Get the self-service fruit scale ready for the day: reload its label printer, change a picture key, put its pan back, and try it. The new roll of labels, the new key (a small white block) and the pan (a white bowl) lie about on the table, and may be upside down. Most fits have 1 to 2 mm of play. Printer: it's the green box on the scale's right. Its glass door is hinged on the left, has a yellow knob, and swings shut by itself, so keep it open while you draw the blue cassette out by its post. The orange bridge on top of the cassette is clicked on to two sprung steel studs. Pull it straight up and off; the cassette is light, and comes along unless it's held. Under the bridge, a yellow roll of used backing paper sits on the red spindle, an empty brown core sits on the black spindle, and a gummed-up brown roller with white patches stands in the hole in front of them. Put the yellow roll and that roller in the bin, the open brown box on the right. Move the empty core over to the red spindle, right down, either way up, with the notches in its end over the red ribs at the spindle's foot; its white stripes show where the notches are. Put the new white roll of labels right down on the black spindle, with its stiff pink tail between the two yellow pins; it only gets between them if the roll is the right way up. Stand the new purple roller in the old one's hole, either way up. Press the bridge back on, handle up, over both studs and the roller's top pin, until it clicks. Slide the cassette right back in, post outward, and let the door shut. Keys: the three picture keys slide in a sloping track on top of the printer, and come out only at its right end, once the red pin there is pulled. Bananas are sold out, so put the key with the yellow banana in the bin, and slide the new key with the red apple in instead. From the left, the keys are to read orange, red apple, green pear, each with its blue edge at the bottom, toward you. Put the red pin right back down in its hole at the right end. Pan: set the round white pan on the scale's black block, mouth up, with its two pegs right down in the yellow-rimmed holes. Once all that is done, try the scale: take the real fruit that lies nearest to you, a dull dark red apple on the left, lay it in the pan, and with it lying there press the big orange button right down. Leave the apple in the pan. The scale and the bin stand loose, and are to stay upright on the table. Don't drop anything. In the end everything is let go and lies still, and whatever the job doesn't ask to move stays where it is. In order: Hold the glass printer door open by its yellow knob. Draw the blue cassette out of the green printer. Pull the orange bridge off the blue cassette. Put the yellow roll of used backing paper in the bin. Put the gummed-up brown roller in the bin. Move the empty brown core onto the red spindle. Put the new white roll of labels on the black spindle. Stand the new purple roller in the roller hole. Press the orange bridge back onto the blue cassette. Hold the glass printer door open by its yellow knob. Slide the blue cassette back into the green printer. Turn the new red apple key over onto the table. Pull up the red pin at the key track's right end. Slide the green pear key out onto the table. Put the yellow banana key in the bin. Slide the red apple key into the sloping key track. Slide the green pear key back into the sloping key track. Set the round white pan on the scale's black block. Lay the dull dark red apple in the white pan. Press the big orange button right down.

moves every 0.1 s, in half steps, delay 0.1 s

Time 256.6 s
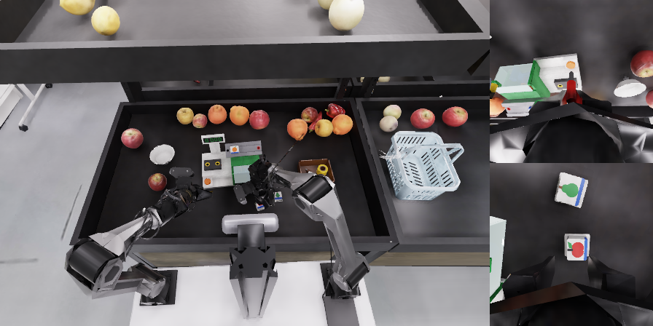C557 R507755372500600501536501407042 L450721366505578562400502506013

R507510488494500495500
R506506489
R505502494
R504500495
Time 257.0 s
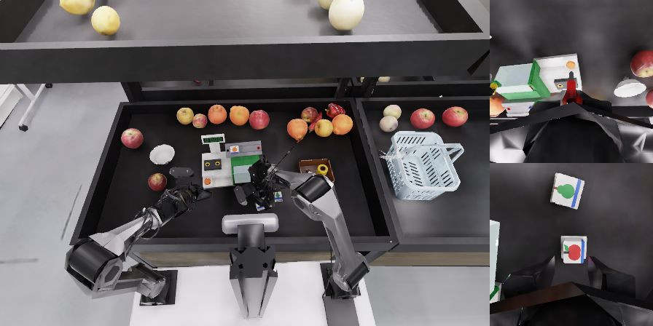C557 R508757371502600500536499407042 L450721366505578562400502506013

hold
hold
hold
hold
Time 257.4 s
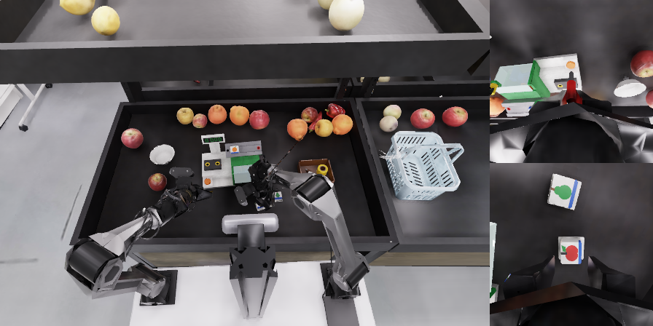C557 R508757371502600499535498407042 L450721366505578562400502506013

hold
R499514502
R499526502
R499530502
R496522505
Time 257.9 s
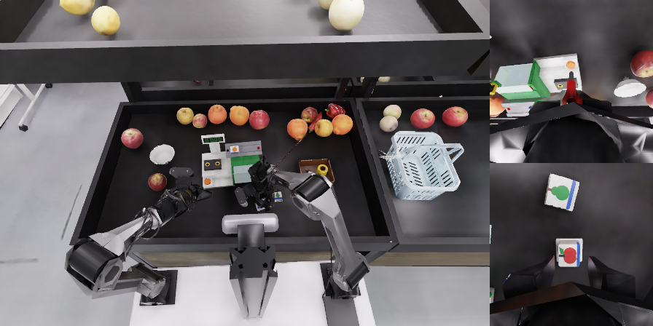C557 R509760370503600497535496407042 L450721366505578562400502506013

R496520505
R498518503
R498520503
R498520503
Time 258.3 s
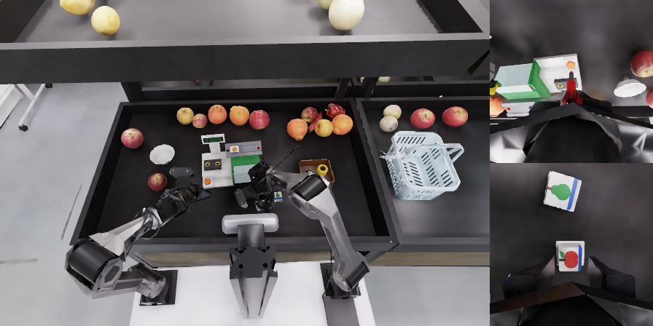C557 R508762370503600498535497407042 L450721366505578562400502506013

R498520503
R498520503
R499514502
R497508500
